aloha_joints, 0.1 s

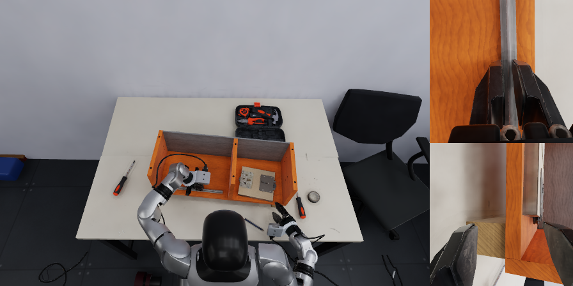R joints 20 -27 -30 -13 -40 -47 24, 215 -233 69, 87 37 -33, 36 -1 93, 59. L joints -74 54 -52 11 -18 29 -78, 303 76 91, -6 -50 -86, -99 11 1, 8. Camera -114 48 1094, 54 -3 -84, -2 -100 2
[-1.296, 0.939, -0.905, 0.185, -0.313, 0.499, -1.358, 0.09, 0.349, -0.465, -0.532, -0.231, -0.704, -0.812, 0.414, 0.70]

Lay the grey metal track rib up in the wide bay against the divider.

[-1.308, 0.915, -0.935, 0.164, -0.320, 0.539, -1.324, 0.00, 0.349, -0.465, -0.532, -0.231, -0.704, -0.812, 0.414, 0.69]
